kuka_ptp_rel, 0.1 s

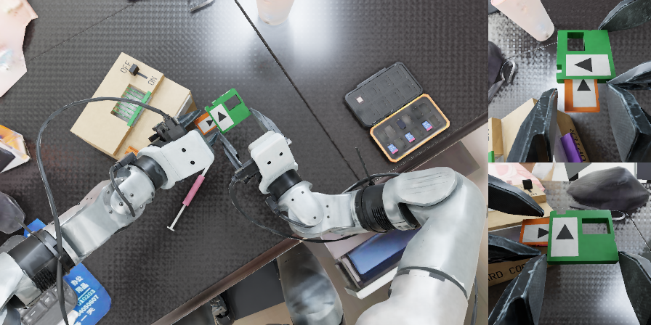R joints -49 -51 102 -4 53 -44 -56, 322 -97 97, 95 26 -14, 27 -96 1, 53. L joints -77 48 -93 -2 -48 4 2, 336 -48 109, 45 -77 -45, -86 -23 -46, 34. Camera 142 -47 720, 19 -6 -98, -35 -94 -1

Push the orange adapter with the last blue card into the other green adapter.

R: PTP_REL {A1 -0.04, A2 0.24, A3 -0.06, A4 -0.17, A5 -0.12, A6 0.24, A7 -0.48}
R: GRIP(13.2)
L: GRIP(40.4)
